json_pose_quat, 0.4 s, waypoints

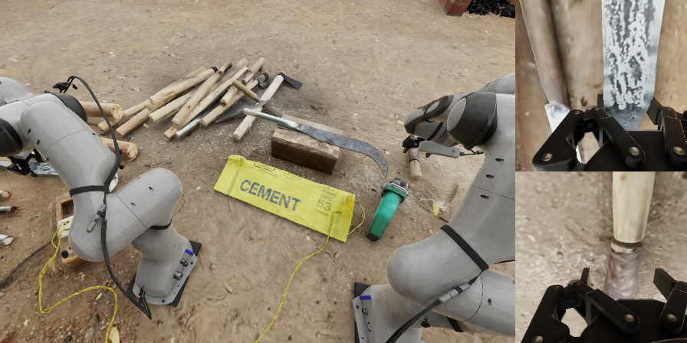R 673 -524 26, 16 -5 -99, 8 100 -4, 88. L 201 1072 5, 0 0 -100, -99 -16 0, 59. Camera -175 10 844, 57 13 -81, 24 -97 1
{"right": {"position": [0.673, -0.524, 0.026], "rotation": [0.083, 0.037, 0.996, -0.022], "gripper": 0.088}, "left": {"position": [0.201, 1.072, 0.005], "rotation": [0.001, -0.760, 0.650, 0.001], "gripper": 0.059}}

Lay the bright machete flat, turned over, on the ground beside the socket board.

{"right": {"position": [0.682, -0.523, 0.019], "rotation": [0.089, 0.042, 0.995, -0.019], "gripper": 0.049}, "left": {"position": [0.202, 1.073, 0.004], "gripper": 0.073}}
